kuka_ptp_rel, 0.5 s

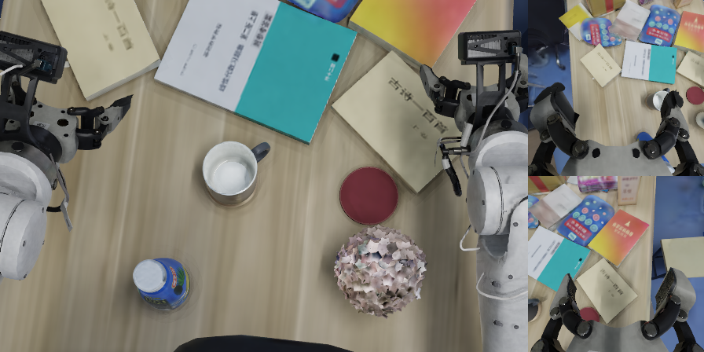R joints -67 -72 84 -105 -71 3 60, 568 -242 236, 83 13 -54, 15 -99 -1, 120. L joints 70 -53 -84 -134 57 23 -80, 458 246 351, 79 -11 -60, -15 -99 -1, 120. Camera 190 -3 1298, 19 2 -98, 9 -100 0

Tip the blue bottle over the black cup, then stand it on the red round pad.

L: PTP_REL {A1 22.94, A2 2.33, A3 -18.27, A4 -2.02, A5 -15.16, A6 -18.25, A7 16.95}
